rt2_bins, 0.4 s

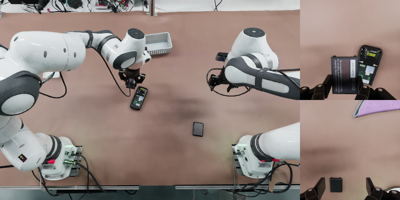R 270 -331 196, -20 0 -98, -10 -99 2, 76. L 344 133 126, -17 14 -98, -15 -98 -11, 49. Camera -98 28 1036, 35 0 -94, -1 -100 0

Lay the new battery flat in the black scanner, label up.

0 94 145 102 129 130 127 34 88 113 114 133 135 108 228
